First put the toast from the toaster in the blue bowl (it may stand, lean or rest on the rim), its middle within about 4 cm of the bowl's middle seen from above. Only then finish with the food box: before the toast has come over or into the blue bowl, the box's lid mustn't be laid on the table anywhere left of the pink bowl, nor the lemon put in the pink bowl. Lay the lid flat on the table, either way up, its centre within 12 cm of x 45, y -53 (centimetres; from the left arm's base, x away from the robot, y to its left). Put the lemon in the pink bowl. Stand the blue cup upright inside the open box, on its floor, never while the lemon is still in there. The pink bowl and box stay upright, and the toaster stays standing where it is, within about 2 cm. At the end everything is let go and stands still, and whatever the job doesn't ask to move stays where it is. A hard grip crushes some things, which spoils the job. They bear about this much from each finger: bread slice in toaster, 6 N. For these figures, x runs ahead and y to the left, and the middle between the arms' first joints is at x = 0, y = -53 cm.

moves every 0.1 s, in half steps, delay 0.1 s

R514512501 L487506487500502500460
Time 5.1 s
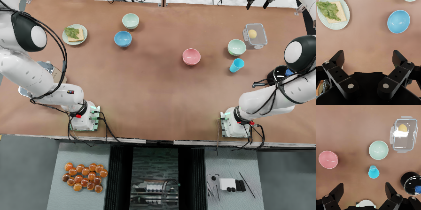C573 R636672442502599487600499506088e638611333 L391662467499600499600501497089e378611351

R527524503 L475510473500502500460
R556548504503500501500 L451520445501504497460
R580568506505500501500 L429526419501506497472
R608592506507500500500 L406532388504510495486
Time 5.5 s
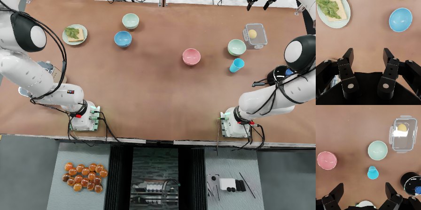C573 R640676443501599487600499505088e639611333 L388664465499600497600501496053e378611348

R625606503507500500500 L393538363505510492500
R632612499509498499500 L389542348507512491500
R634614499509498499500 L392548341506512490500
R633614500509498499500 L394550342506512490500
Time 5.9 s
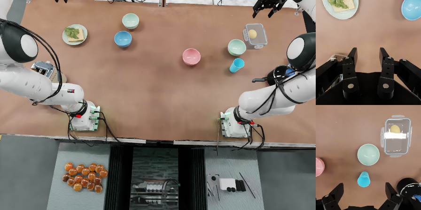C573 R657691445500600491600500503088e641611333 L371670450500600495600500492045e375608334

R633614500509498499500 L399554346507512491500
R629616502509498499500 L400554350508512490500
R629616505509498499500 L397554354508514493500
R615622506507498500500 L393552354509514495500
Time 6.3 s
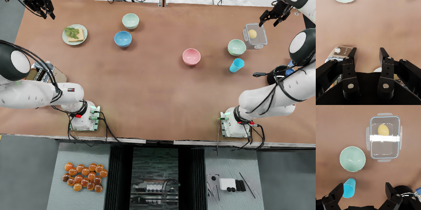C573 R678709445500600496600500503088e645612337 L354677429505600494599494488045e373608315

R602628507508498502500 L392552357508514498500
R577632508507498503500 L393550359508514498500
R558632507507498503500 L394550361508514498500
R536622506 L395550362510514497500
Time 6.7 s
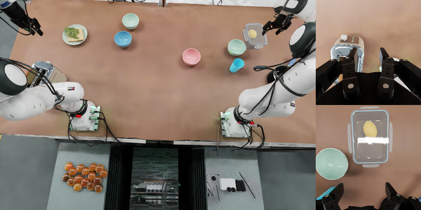C573 R694729446501600498600499503088e649615345 L336685409508599494598491482045e373611301

R522614506 L396550364511514498500
R511588503 L397550366509514499500
R504566502 L398548367509514499500
R501534502 L407558378509514499500
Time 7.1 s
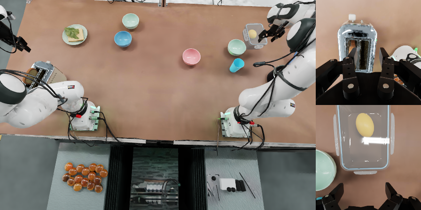C573 R697746446501600499600499503088e652620353 L319692388511599493597488477045e374615291

R501512502 L414568391508514498500
L439582420507510500500
R500494500 L461592446508508502500
R500494500 L482582474507506503500
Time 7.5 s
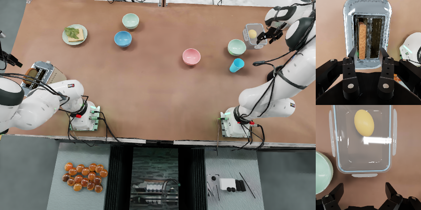C573 R698750447501600499600499503088e653621355 L305703372513599494595486473045e374617287

R500494500 L495568487505506504500
R499494498 L499540494503506505500
R499494498 L495520496503504505500
R496494498 L493508497503504505500
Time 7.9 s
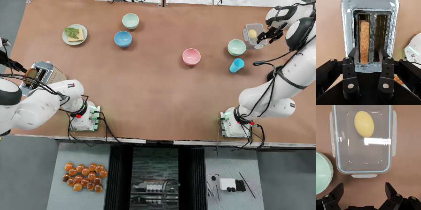C573 R698750447500600500600500504088e653621355 L305712370514599496595486472045e374618286

R496494498 L491504496503504505500
R495494496 L492504495502504503500
R495494496 L492504495
R495496496 L495504496
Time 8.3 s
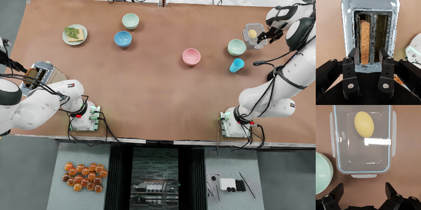C573 R698750447500600500600500504088e653621355 L304713370513599496595486471045e374618286

R495496496 L496502498
R498498497 L499500498
hold
hold
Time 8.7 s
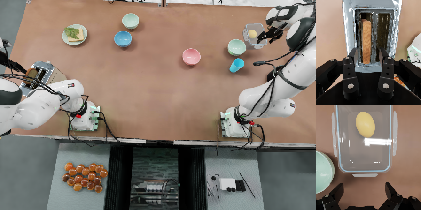C573 R697749447500600500600500504088e653621354 L304713370512599496595487470045e374618286

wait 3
R499516503 L503512501
R499528503 L504524502
R499548503 L505542504
R501566506 L505554504
R504574507 L504554502
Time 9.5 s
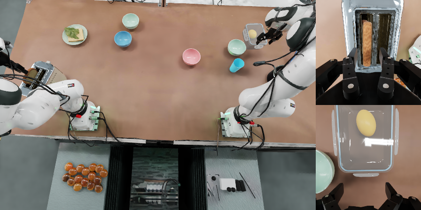C573 R697751446500600501600500504088e653621354 L304716370512599497595488470045e374618285

R506574510 L501552502
R507568512 L496546500
R507558512 L493542500
R507542512 L491532501494500501500
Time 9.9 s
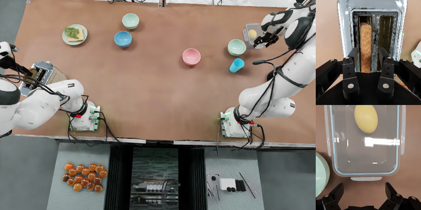C573 R696759445500600501600500503088e654623358 L305723370512599499595488470045e374618285

R507530512 L491522501493500500500
R508520514 L491514501493500500500
R508516514 L490510499493500500500
R508514514 L489508502493500500500
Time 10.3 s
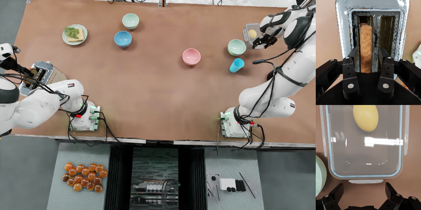C573 R696762445500600501600500503088e655625360 L305725370512599499595489470045e373618286

R505512513 L489508502493498500500
R504508511 L489508502494498501500
R502504508 L489504502
L492500502
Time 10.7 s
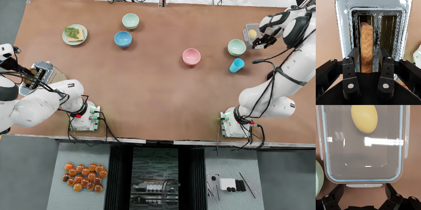C573 R697764447500600500600500504088e655626361 L305726370512599497595488470045e373617287

L494496501
R498496497 L498494501
R497496495 L501494502
R497496495 L504496500
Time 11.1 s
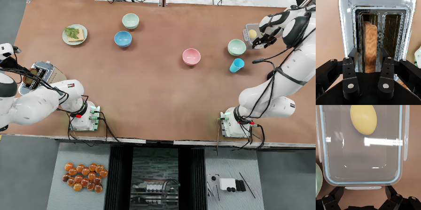C573 R698764447500600501600500504088e656627362 L303727370511599496595488470045e372616290

R497496495 L506496499
R497496495 L506498499
R497496495 L506498499
R497496495 L506498499
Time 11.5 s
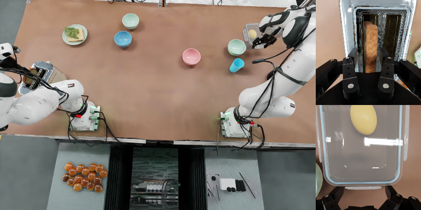C573 R698764447500600501600500504088e656627362 L303726370511599496595489471045e372616290

R497496495 L506498499
R497496495498500501460 L506498499501500497476
R497496495498500501460 L506498499501502497476
R498496497498500501460 L507498500501502497477
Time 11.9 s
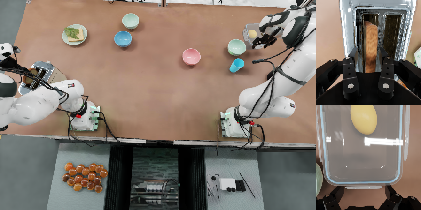C573 R697764447500600500600500504077e656627362 L303726370511599496595488471036e372616290

R499496498500500500460 L505498501502502499492
R499496498500500500460 L504496502
R499496498500500500460 L504496502
R499496498 L504496502
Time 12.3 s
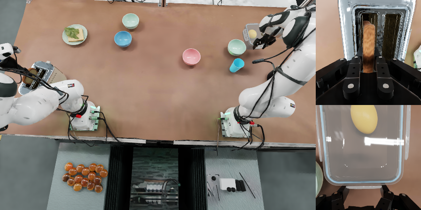C573 R697764447500600500600500504068e656627362 L304727370511599495595488471021e372616290

L504496502
L504496502
hold
hold
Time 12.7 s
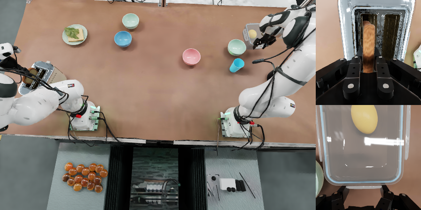C573 R697764447500600500600500504068e656626362 L304726370511599496595488471021e372616289

R500486500 L503488501
R500472500 L502476499
R502450499 L500456500
R502434499 L497440499
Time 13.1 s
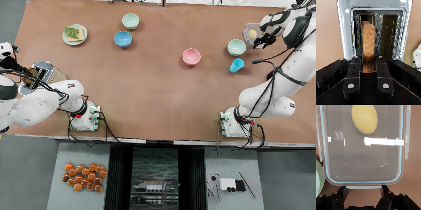C573 R697762447499600500600501504068e655625361 L305724370511599496595488470021e372616288

R503418498 L496424500
R505410497 L493416500
R508420498 L493412500
R511432498 L493412500
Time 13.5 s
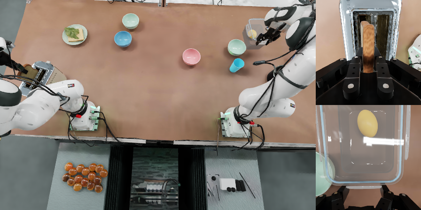C573 R696750447498600501600502504068e654621355 L305714370512599496594488469021e374618285

R513460499 L493426500
R514482501497500495490 L493440500
R515498502496500493490 L494464501
R517504501496500493490 L494484501
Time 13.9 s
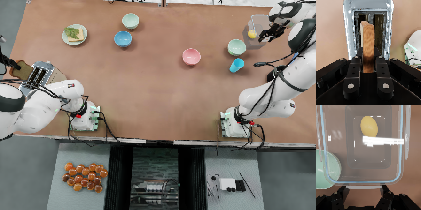C573 R695743446497600501600503504068e652619351 L305702370512599497594488469021e376620282

R518504503496500493490 L495496503
R516504504496500493490 L495500503
R515504505497502495490 L495502503
R510506508 L495502503
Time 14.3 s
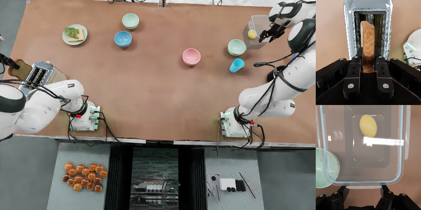C573 R696743446499600500600501505068e652619351 L305701370512599497594488469021e376620282

R505506509 L495502503
R502508508 L494502501
R503508505 L494502501
R502506503 L494502501
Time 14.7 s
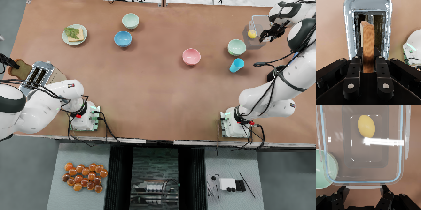C573 R697743447500600500600500504068e652619351 L305701370512599497594488469021e376620282

R503504501 L494502501
L496502500
L496504500
L496504500
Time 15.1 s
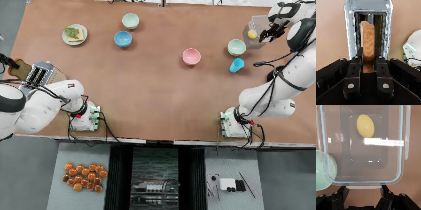C573 R697744447500600499600500503068e653620353 L305701370512599497595488470021e376620282

L496504500
L497502502
hold
hold
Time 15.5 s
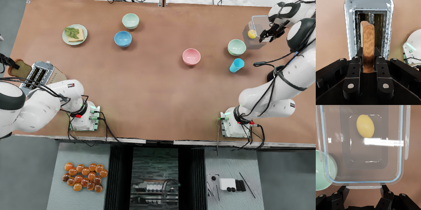C573 R697744447500600499600500503068e653620353 L304701370512599496595488470021e376619284

hold
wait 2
R481498495 L515500514501498497500
R462498490 L531500526501496495500
R422498479502498499490 L559498549500492488500
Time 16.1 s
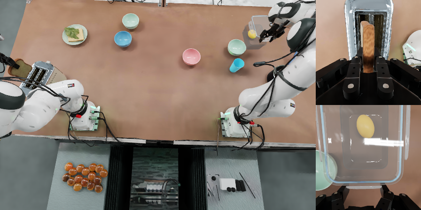C573 R697744447500600499600500503068e652620352 L305701371512599497595487471021e375618284

R388498469 L584500567498490485500
R352494455502494499490 L613502589497488479500
R330490445504494500490 L633504602494488474500
R319486438504494500490 L643506608493486472500
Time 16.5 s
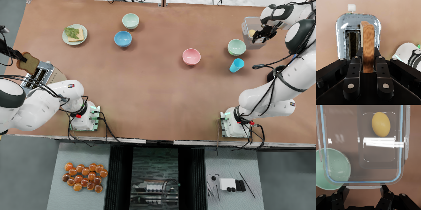C573 R682745445500600498600500505068e648618350 L317700382521598500595480476021e374617287

R317486432504494500490 L646508609491486473500
R321488430504494500490 L641512609493484472500
R325490432506494499490 L636514612494484474500
R328490434506494499490 L630522609494484474500
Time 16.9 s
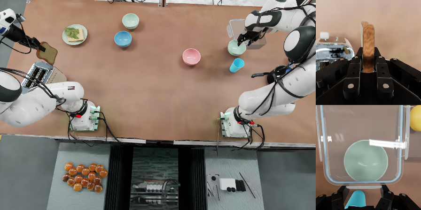C573 R654745439499600498600501508068e642613341 L340700400536593501592465484021e370614294

R331492438506494499490 L623528606495486475500
R332492440505496497490 L619538602495486475500
R333492441506496499490 L618544600495486475500
R334492443504496500490 L617552598496486477500
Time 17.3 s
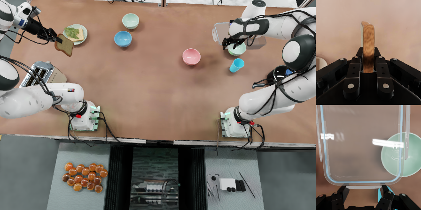C573 R626745431500600498599501510068e636611334 L359705416549587504587452491021e367610306

R335492445504494500490 L615558597494486478500
R335492445504496500490 L617562596494486478500
R333492446504496500490 L617562596494486478500
R332492448505496501490 L615562597494488478500
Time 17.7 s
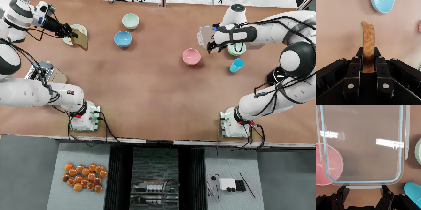C573 R599745423500600498599500513068e632611332 L377713431560580507580440499021e367608321

R332492453505496501490 L615562599497490479500
R329492459504496502490 L613562600498490478500
R328496465503494501490 L614564602498490478500
R325504467 L614564602499492479500
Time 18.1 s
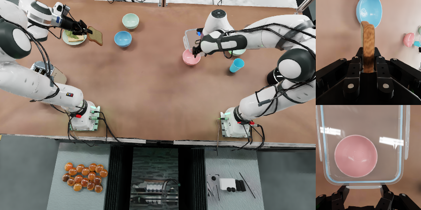C573 R574743414500600500599500515068e627611331 L396722446569571512571430507021e370609339

R320510467498494501490 L614564602499492479500
R318514468496496500490 L606562596500492481500
R317514469496496500490 L599562588500492481500
R325528471496496500490 L578566565501496490500
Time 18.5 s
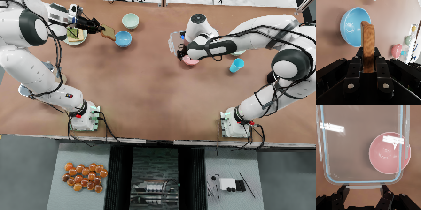C573 R548742407500600502598499518068e621613335 L413731460577562516560421513021e377614357

R332544472496494500490 L562568545
R369572480 L547566528
R404596487 L538564517
R443594499 L529550510
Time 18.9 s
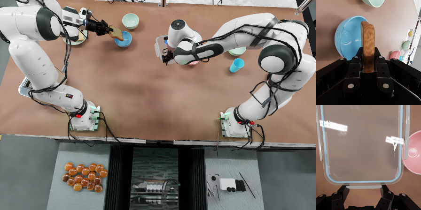C573 R526747402501600501598499521068e612619345 L422743466579559518557419516021e382620369

R466582509 L526540508505504501500
R479552512 L520530507505504501500
R485526509 L520524507505504501500
R485508506 L515514505
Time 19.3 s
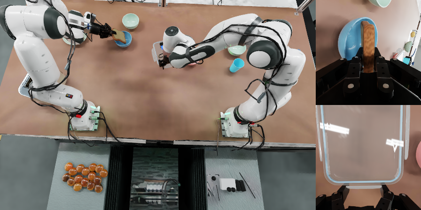C573 R522758402501600499598499521068e607625352 L425751467579558518556419515021e384624374

R486500504 L512504505
R488502503 L508496502
R489502502 L508492502
R491504501 L507492500
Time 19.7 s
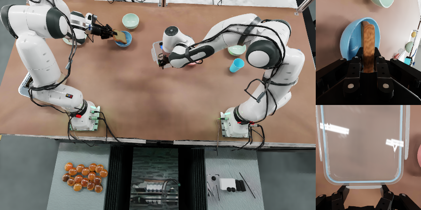C573 R521758402501600499598499521068e607626352 L425753468579558517557419515021e385625376

R494504501 L507492500
R497504502 L504494500
R498504501 L501494497
R498504501 L498494497
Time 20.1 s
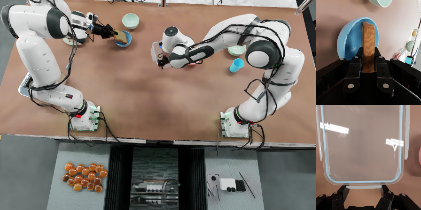C573 R520758402500600500598500521068e606626352 L427753468579559517557419513021e386625376

L496494498
L496494498
L498494497
L500494496
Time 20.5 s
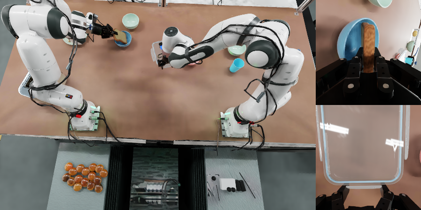C573 R520759402500600500598500521068e606626353 L426753468579559517558419513021e386625376

L501494495
L501494495
L501494495
L501496495
L500498493
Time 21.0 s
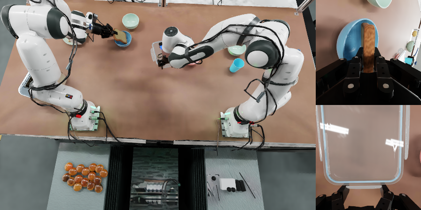C573 R520759402500600500598500521068e606626353 L426752469579559518558419512021e386625376

L500500493
L500500496
hold
hold
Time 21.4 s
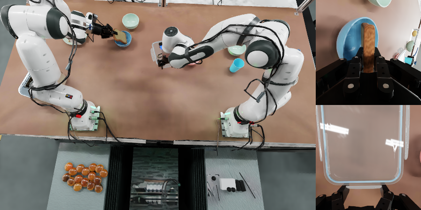C573 R520759402500600500598500521068e606626353 L426752468579559518558419513021e386625375

hold
hold
L500500500500500500518
L500500500500500500518
L500500500500500500518
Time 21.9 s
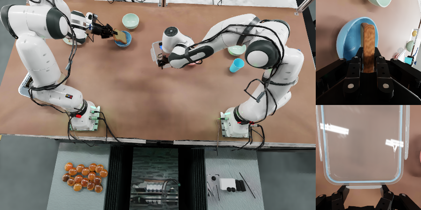C573 R520759402500600500598500521068e606626353 L426752468579559518558419513027e386625375

L500500500500500500506
hold
hold
hold
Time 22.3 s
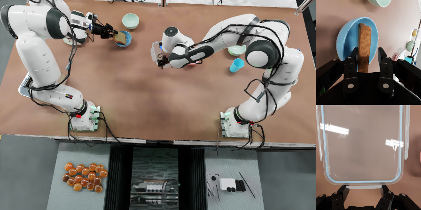C573 R520759402500600500598500521068e606627353 L426752468579559518558419513039e385625375

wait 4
R502520499 L486490497
R502538499 L471478494
R502564499 L454466490
R500584500 L443456483
R498584501 L440448477
R498574501 L442442476
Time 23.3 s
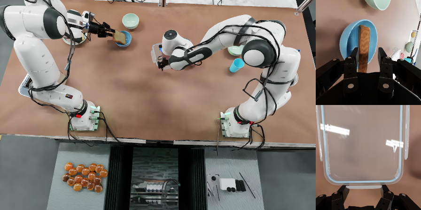C573 R520766402501600500598499521068e604629355 L421748468579559520558419512039e384623373

R497558502 L449422477
R496544505 L454406478496502500500
R492526507 L461392481
R492514507 L463386480
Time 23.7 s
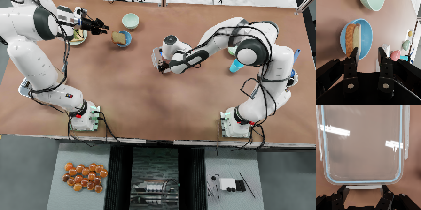C573 R521775401501600499598499521068e602633359 L413737466579558519557419512039e380618366

R492506507 L470404481
R492504507 L474426483
R495504508 L482460485494502501500
R497504507 L487486489494502501500
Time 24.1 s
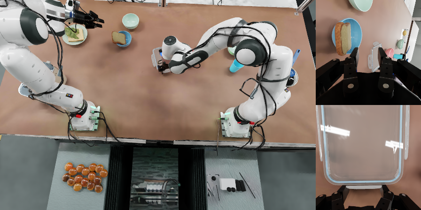C573 R521775402501600499598499521068e601634359 L410722465579558520556418511039e376613356

R497506507 L490502492495502503500
R498504504 L491508493493502504500
R498504501 L491506496495502503500
L491504496495502503500
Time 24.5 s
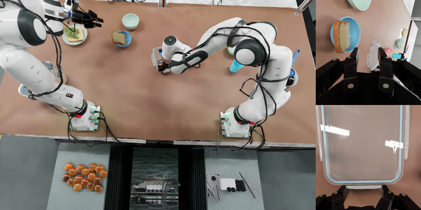C573 R520776402500600500598500521068e601634359 L410721464580557520556418512039e376613355

L491502501
L494500501
L496498505
L501498506
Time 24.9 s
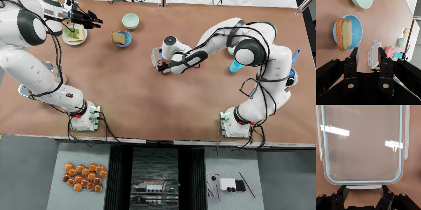C573 R520776402500600500598500521068e601634359 L408721463579559518557419513039e375613355

L501498506
L503500505
L502502503
L501504502
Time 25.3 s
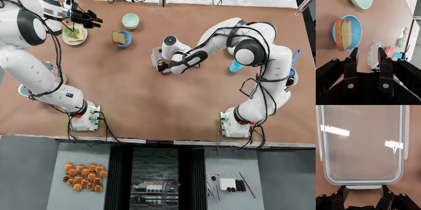C573 R520776402500600500598500521068e601634359 L408721464579559518557419513039e375613355

L499504503
L499504503
L499504503
L499504503
R500498500500500500515 L499504503
R500498500500500500515 L499504503
